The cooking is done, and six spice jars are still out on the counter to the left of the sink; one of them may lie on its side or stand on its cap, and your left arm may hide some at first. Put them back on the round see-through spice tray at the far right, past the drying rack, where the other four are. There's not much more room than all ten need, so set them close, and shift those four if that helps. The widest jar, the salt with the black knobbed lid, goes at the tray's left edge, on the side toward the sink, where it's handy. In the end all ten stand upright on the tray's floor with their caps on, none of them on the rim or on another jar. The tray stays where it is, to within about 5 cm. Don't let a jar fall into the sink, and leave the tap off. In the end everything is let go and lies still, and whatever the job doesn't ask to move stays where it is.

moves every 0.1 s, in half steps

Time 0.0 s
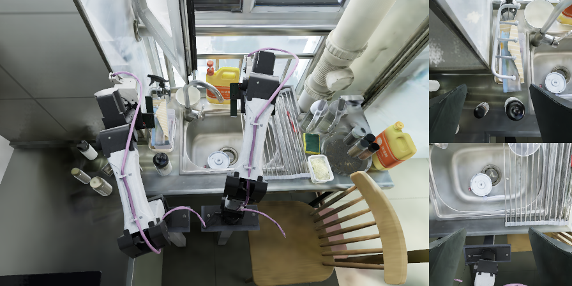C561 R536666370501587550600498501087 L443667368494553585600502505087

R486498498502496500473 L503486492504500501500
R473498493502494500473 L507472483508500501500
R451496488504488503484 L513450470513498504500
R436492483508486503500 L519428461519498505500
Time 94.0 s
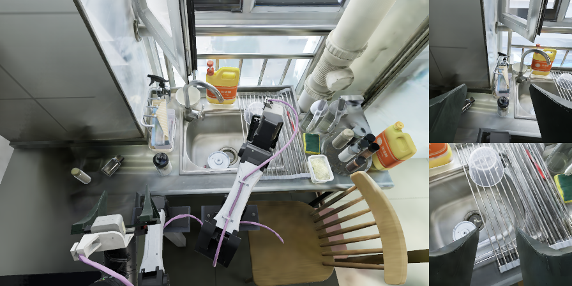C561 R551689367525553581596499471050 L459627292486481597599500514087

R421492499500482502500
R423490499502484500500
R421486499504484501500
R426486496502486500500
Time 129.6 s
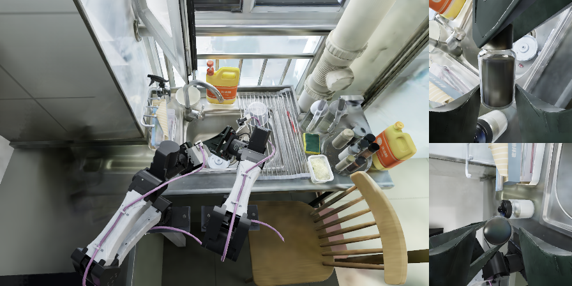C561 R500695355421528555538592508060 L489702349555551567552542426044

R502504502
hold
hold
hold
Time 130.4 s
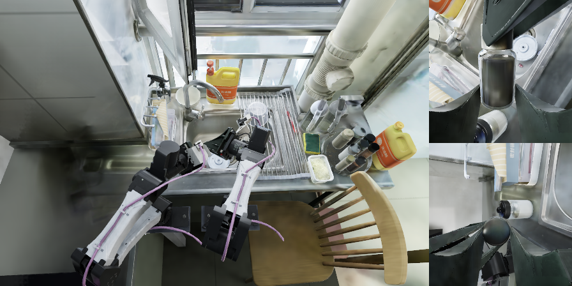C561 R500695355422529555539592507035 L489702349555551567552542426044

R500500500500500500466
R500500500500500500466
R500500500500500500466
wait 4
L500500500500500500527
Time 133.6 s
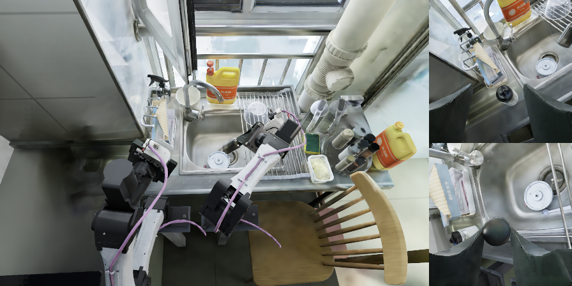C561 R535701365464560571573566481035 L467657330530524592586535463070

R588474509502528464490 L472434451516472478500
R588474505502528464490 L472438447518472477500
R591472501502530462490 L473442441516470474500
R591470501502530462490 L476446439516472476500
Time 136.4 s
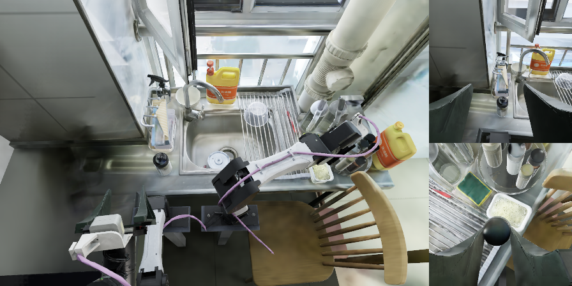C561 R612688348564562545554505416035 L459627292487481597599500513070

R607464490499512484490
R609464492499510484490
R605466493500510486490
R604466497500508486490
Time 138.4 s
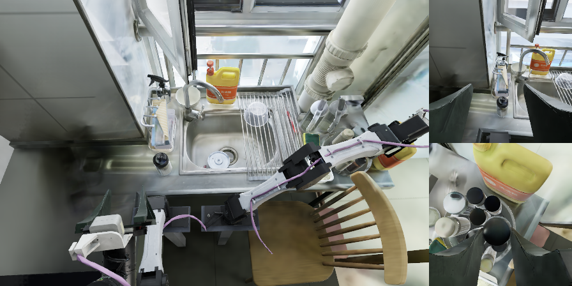C561 R667692357567561543552502415035 L459627292487481597599500513070

R536472480500506490490
R538474478500508490490
R536476478499508492490
R530476477499508492490
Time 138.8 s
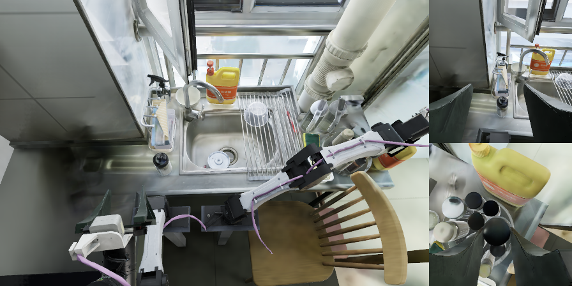C561 R669692358567561543552502415035 L459627292487481597599500513070

R524476476499508492490
R520472475500508490490
R520472475500508490490
R520472475500508490490
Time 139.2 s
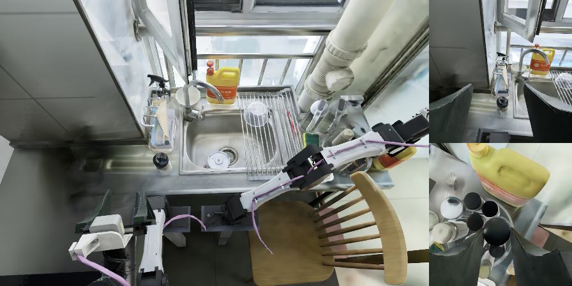C561 R670692357567561543552502415035 L459627292487481597599500513070

R520472477500506490490
R515478484499504492490
R509490493
hold
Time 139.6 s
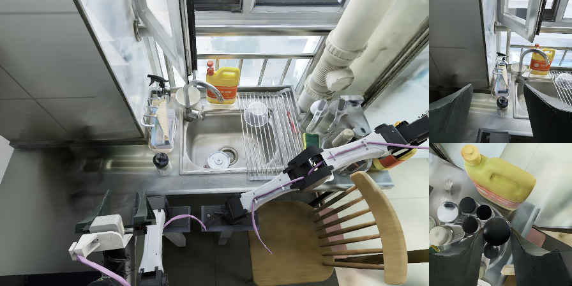C561 R672689355570558542551501414035 L459627292487481597599500513070

hold
hold
hold
hold
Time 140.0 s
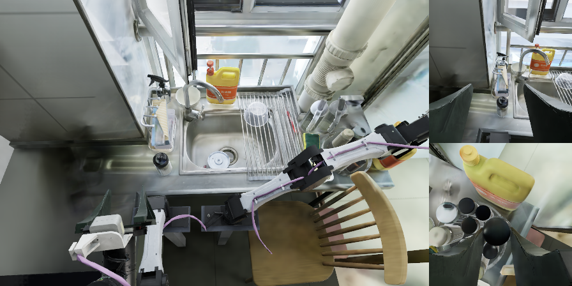C561 R672689355570558541550500414035 L459627292487481597599500513070

hold
R494516499
R488530498500502500490
R475550494499502506490
R463540490499502508490
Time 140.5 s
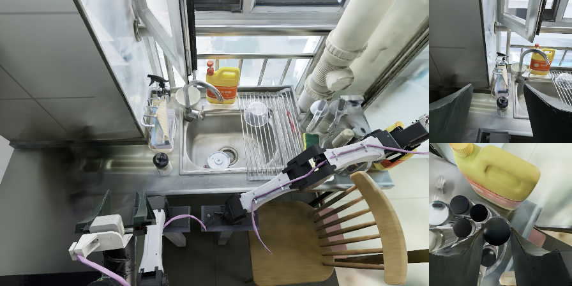C561 R673699355570559540550500413035 L459627292487481597599500513070

R466522494
R470512499
R471522505
R470536509
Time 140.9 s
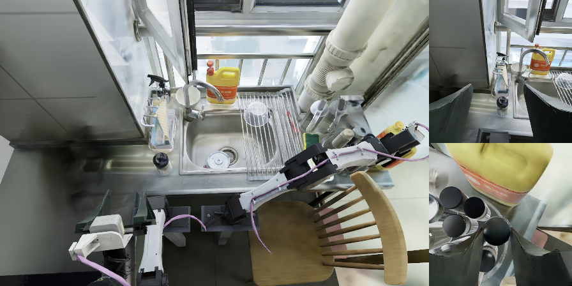C561 R672708354571558540549500413035 L459627292487481597599500513070

R472524508
R474518512
R479510517
R477514516
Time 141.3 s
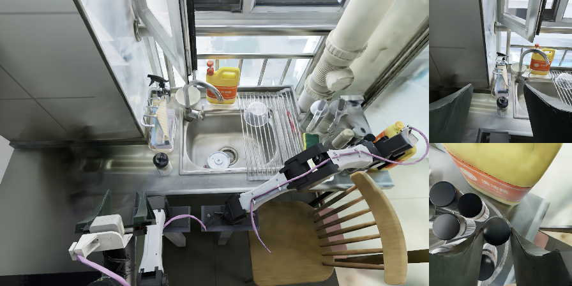C561 R673712354572557540549499413035 L459627292487481597599500513070

R474522512
R472530509501500506490
R470536507501500508490
R469538505500500512490
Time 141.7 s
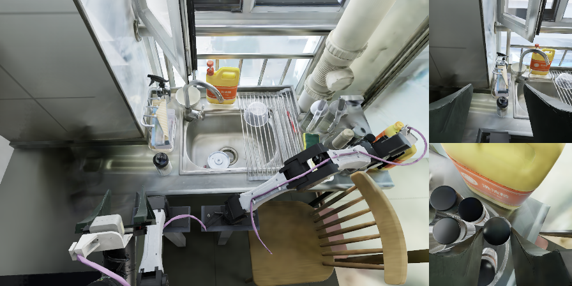C561 R674712355574553540549498413035 L459627292487481597599500513070

R469544505500500514490
R469550505500500514490
R469554505500500514490
R471556505498498514490
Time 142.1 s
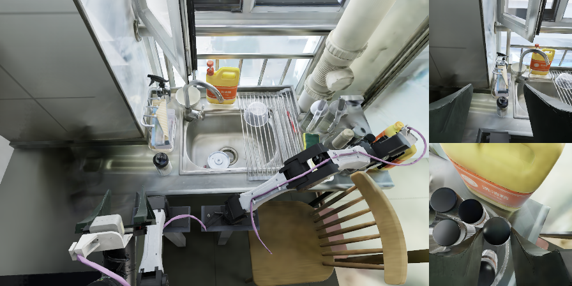C561 R674712355575552541549498413035 L459627292487481597599500513070

R473560504497498516490
R471560503497498516490
R471560503497498516490
R471560503497498518490
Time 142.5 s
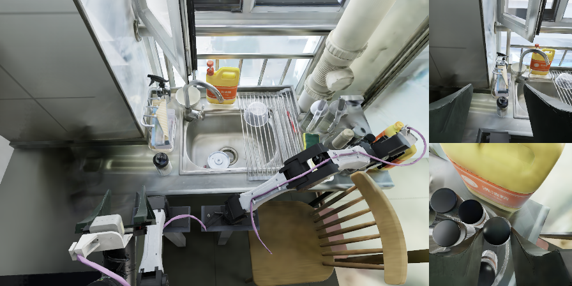C561 R674712355575552541549498413035 L459627292487481597599500513070

R471560503497498518490
R471558503497498518490
R471558503497498516490
R473556504497500516490
R473556504497500518490
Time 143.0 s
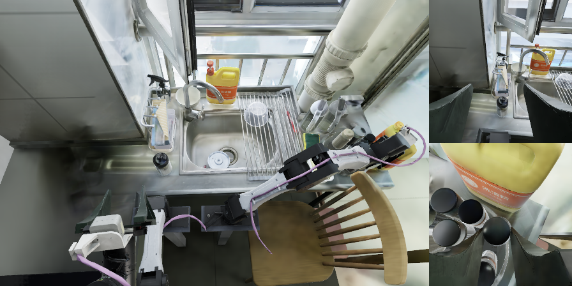C561 R674712355576551541549498413035 L459627292487481597599500513070

R473556504497498518490
R473556504497498518490
R475552504497498516490
R477552502497500516490
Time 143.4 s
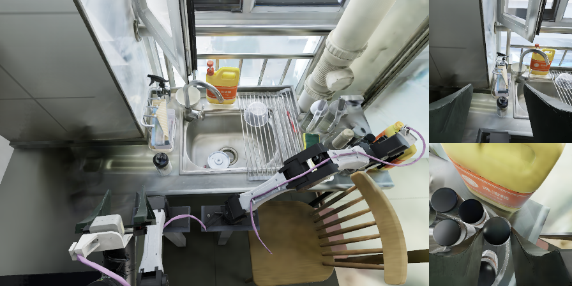C561 R674712355576551541549498413035 L459627292487481597599500513070

R477552502497500516490
R477550502497500516490
R477552502497500516490
R477550502497500516490
R477550502497500516490
R479550503497500516490
R477552502497500516490
R477550502497500516490
R477550502497500516490
R500500500500500500490
hold
R498504500
R496506499
R496500499
R496496499
R496490499
R498482502
R493480503499500504490
R489478504499500506490
R489480506499500506490
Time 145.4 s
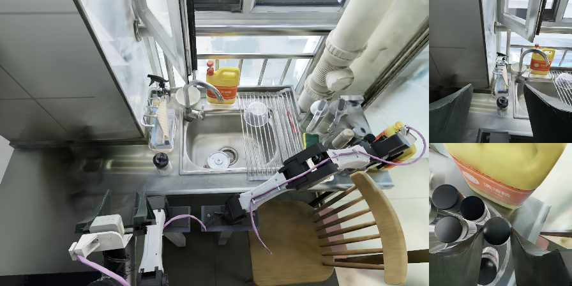C561 R673712355574554540549498413035 L459627292487481597599500513070

R487482508501500506490
R486482510
R484484511501500506490
R484486511501500506490
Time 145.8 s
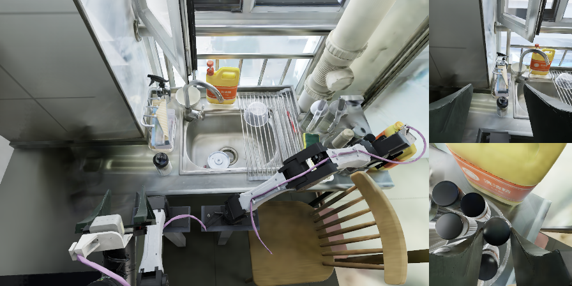C561 R670714355571558539549499413035 L459627292487481597599500513070

R484486511503500507490
R500470512505500497490
R515448509506500487490
R517444509506500487490
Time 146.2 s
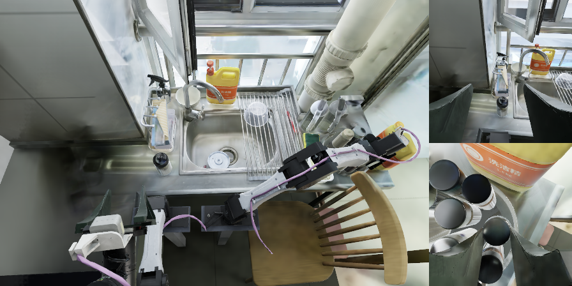C561 R667718356567564538549501413035 L459627292487481597599500513070

R515446509506500487490
R517444507506500487490
R515444509506500487490
R515446509506500487490
R515446507506500487490
R515448507504500487490
R513452506504498489490
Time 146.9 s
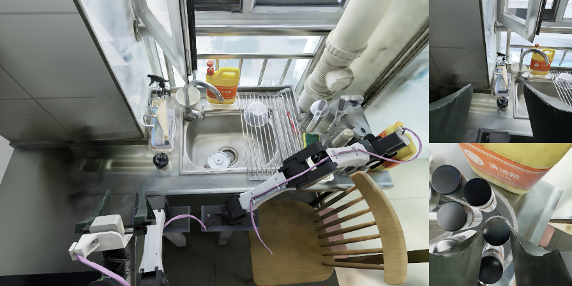C561 R668716356568562539548501412035 L459627292487481597599500513070

R510460504504498490490
R504472503501500492490
R500480500
R498484500
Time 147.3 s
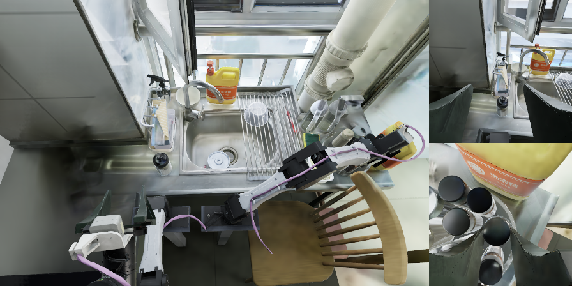C561 R669713357570559539548501412035 L459627292487481597599500513070

R498488498
R498498498
R498504498
R498508498
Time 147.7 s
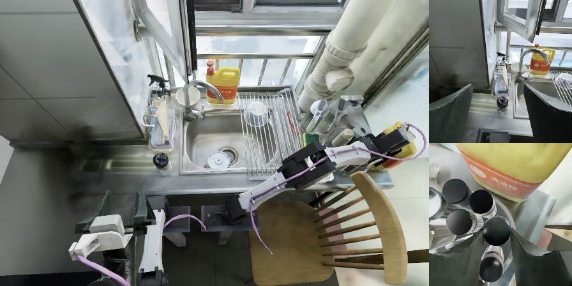C561 R669711357571558540548501413035 L459627292487481597599500513070

R498508498
R498508498
R498508498
R498508500
R498508500
R498506500
R498506500
R494514497
R490520496
R489526494
R491524494
